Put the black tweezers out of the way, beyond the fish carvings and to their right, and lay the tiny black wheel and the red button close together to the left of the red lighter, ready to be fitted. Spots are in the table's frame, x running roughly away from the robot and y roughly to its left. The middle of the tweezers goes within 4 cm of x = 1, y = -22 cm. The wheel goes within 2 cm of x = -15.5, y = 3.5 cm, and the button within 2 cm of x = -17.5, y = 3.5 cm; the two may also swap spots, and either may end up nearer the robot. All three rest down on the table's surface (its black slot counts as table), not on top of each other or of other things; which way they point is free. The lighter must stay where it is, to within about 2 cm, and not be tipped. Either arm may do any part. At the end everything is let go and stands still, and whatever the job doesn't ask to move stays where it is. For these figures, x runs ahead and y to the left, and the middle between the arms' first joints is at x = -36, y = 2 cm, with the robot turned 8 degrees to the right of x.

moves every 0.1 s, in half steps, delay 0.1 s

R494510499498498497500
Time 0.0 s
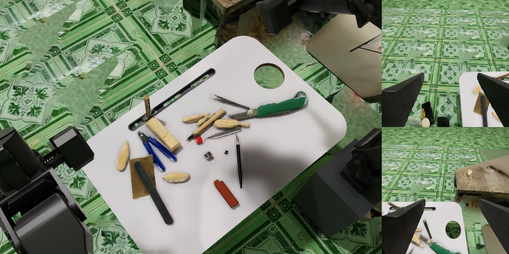C565 R546653395453562563578496562086 L435660311454568557579501562086

R481540502490492487500
R465576497481486474500
R452610489472478463500
R446636475466472455500
R449650463464468449500
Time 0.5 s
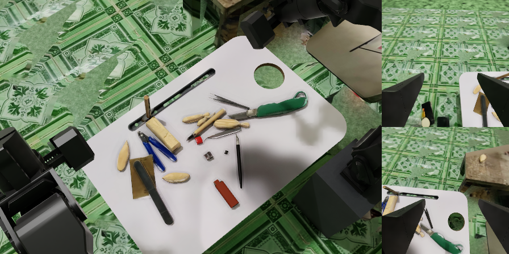C565 R538670393460579547569492572086 L435660311454568557579501562086

R458652451465466447500
R471644442465464447500
R484632439465466451500
R495610441470470457500
R501580454479478468500
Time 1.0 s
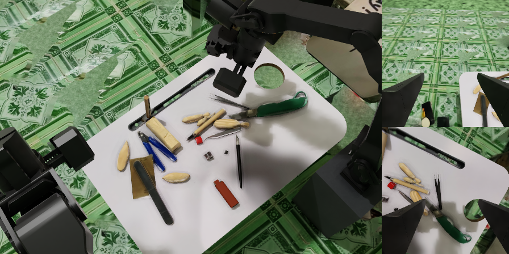C565 R530707379496600509538493592086 L435660311454568557579501562086

R502546473488486481500
R500518490495494494500
hold
hold
hold
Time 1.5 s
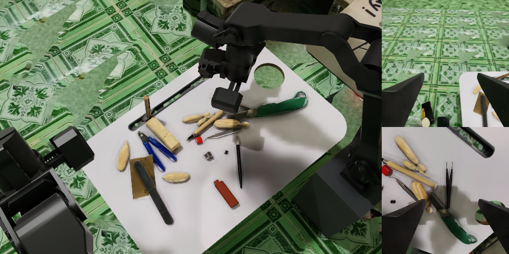C565 R530713376504600503532496595086 L435660311454568557579501562086

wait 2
R500504500502502499460
R499508498500502500460
R500510497499502498460
R499508498500500500477
R500510497
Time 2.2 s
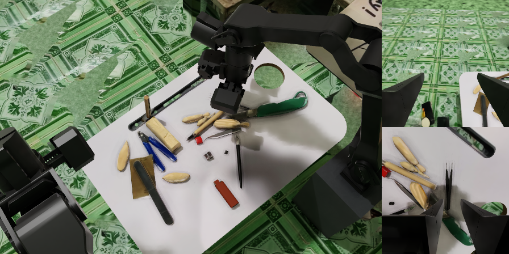C565 R530714376504600504532495595027 L435660311454568557579501562086

R500512497
R500510497500502500500
R500510500
R502510499
R500510497
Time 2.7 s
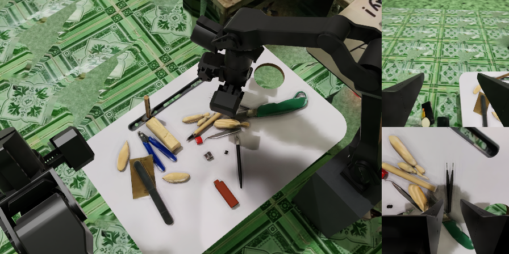C565 R530716376503600504533495594026 L435660311454568557579501562086

R500510497499502498500
R500510497
R500510497
R500508500
R499510498500502500500
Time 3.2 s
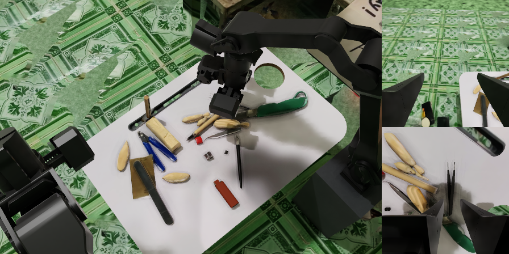C565 R530718375504600504534495594026 L435660311454568557579501562086

R500510497
R500506497
R500506500
R500508500
R502512499
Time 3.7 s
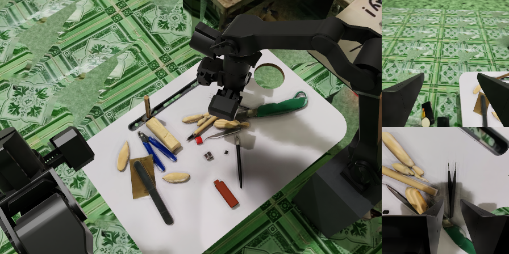C565 R530720375504600504535495594026 L435660311454568557579501562086

R502510499
R500510500
R500510500
R502510499
R502508499
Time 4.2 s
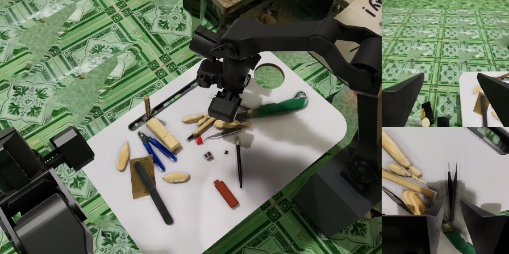C565 R530723375504600504535495594026 L435660311454568557579501562086

R502508499
R502508499
R502508499
R502508499
R500508500
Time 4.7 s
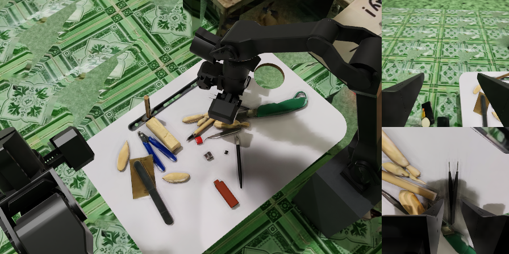C565 R530724375504600504535495594026 L435660311454568557579501562086

R502508499
R502506499
R500500500
hold
R500500500
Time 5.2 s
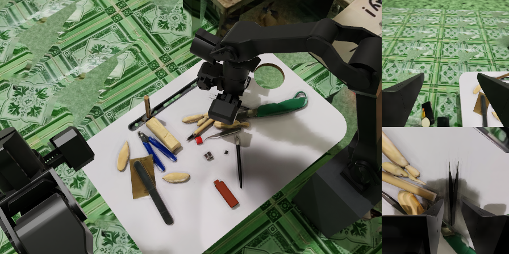C565 R530725375504600504535495594026 L435660311454568557579501562086

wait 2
R502498499
R500494500
R500496500501500502474
R498498501501500502474
R502500499500500500489
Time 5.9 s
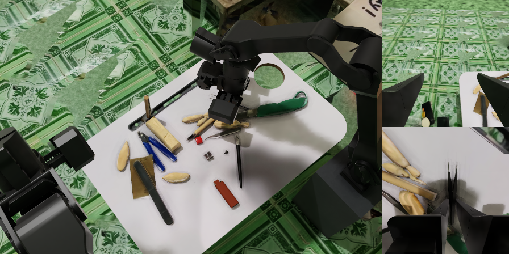C565 R530724375504600504535495594007 L435660311454568557579501562086

hold
hold
hold
R500484500
R503468500
R496464508
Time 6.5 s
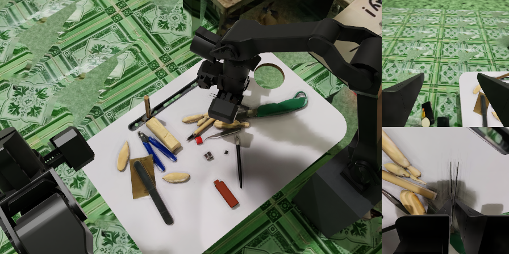C565 R530721375504600504535495594003 L435660311454568557579501562086

R495472516
R494486525
R493496528
R490502530
R490500527
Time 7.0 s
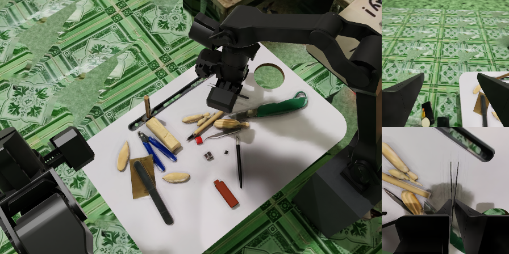C565 R529718380504600504535495593003 L435660311454568557579501562086

R490502527
R490506527
R493508528
R495512524
R495518516
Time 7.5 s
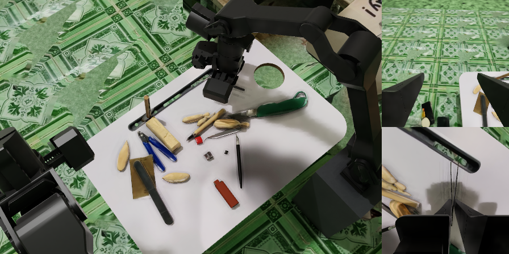C565 R527720386504600504535495593003 L435660311454568557579501562086

R496518511
R495516506
R498510504
R500508500
R500504500500500500514
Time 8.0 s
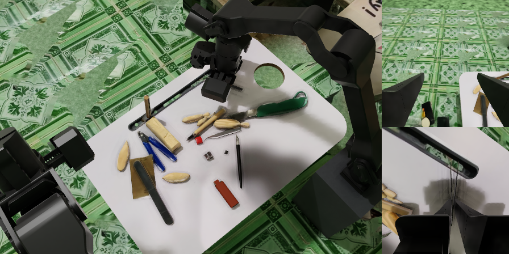C565 R526724388504600504535495593003 L435660311454568557579501562086

R500502500500500500509
R500500500500500500516
hold
R498478501500500500506
R498460501
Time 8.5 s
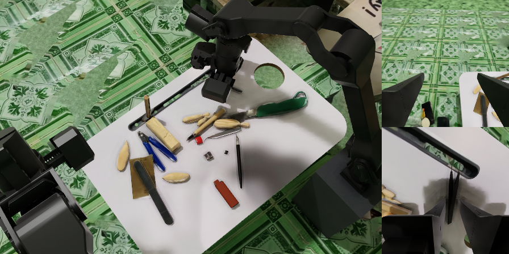C565 R526723389504600504535495593021 L435660311454568557579501562086

R499450486
R500452470
R498472477
R500492493
hold
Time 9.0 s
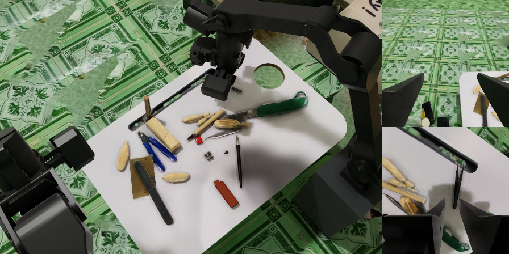C565 R526714385504600503535495593021 L435660311454568557579501562086

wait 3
R494502479
R480504427
R476512365
R484516326
R505518324
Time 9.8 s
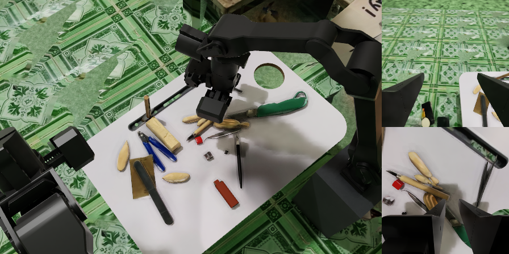C565 R522716362504600505535494594021 L435660311454568557579501562086

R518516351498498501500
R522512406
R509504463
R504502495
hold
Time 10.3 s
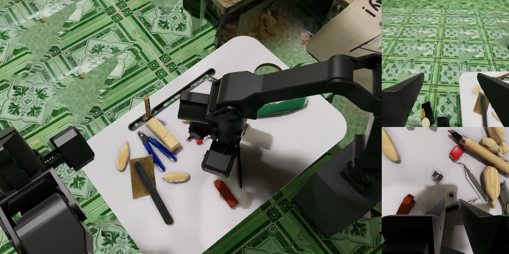C565 R525718341504600504534495594021 L435660311454568557579501562086

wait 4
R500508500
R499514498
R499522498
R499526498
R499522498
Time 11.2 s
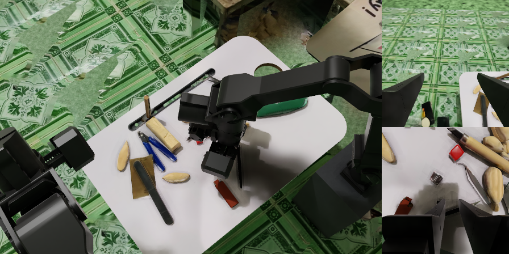C565 R525721341504600504534495594021 L435660311454568557579501562086

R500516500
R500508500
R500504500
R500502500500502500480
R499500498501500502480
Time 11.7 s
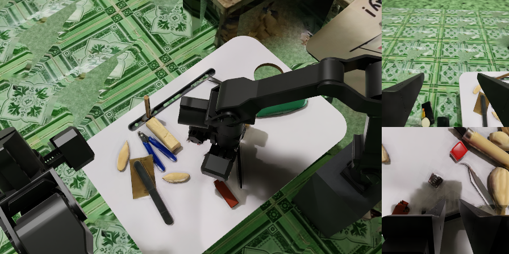C565 R525724341504600504534495594006 L435660311454568557579501562086

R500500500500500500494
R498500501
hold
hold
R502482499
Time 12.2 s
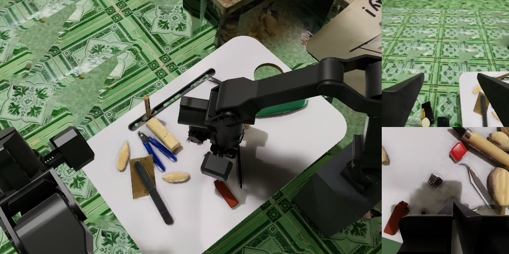C565 R525724342504600504534495594000 L435660311454568557579501562086

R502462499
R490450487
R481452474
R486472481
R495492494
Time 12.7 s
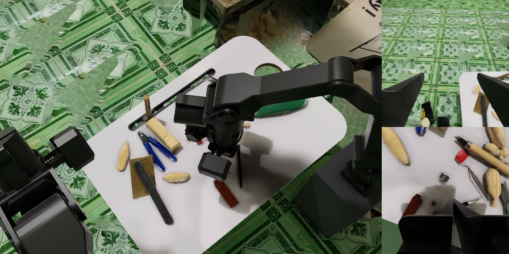C565 R523715339504600505534494594000 L435660311454568557579501562086

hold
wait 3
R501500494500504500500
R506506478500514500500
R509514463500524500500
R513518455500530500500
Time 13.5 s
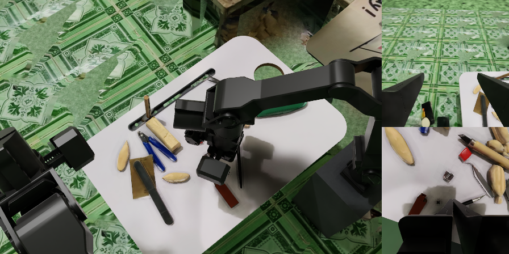C565 R524716335504600504540494592000 L435660311454568557579501562086

R513514458500528500500
R510510470500520500500
R505504486500508500500
hold
hold
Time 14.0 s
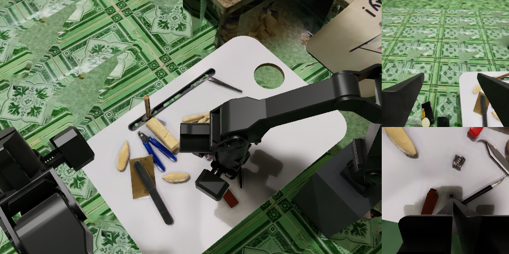C565 R526718328505600504554494584000 L435660311454568557579501562086

hold
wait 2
R500508500500500500518
R498514501500500500518
R500522500500500500515
R500526500
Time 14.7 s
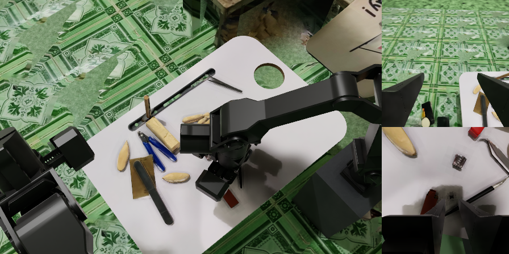C565 R526720328505600504554494584020 L435660311454568557579501562086

R500522500
R500514500
R500508500
R500506500
R500504500500500500483
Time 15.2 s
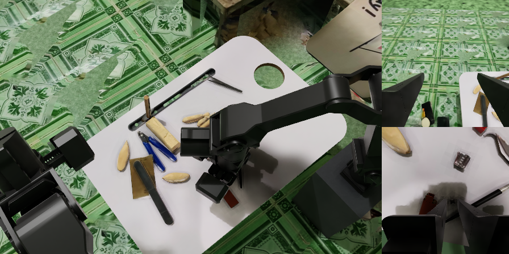C565 R526724328505600504554494584018 L435660311454568557579501562086

R500502500500500500483
R500500500500500500495
hold
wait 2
R502480499
R500460500
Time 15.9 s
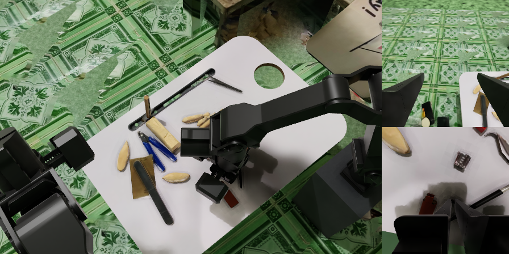C565 R526724328504600505554494584004 L435660311454568557579501562086

R486452491
R472454483
R480472487
R494490495
R500500500
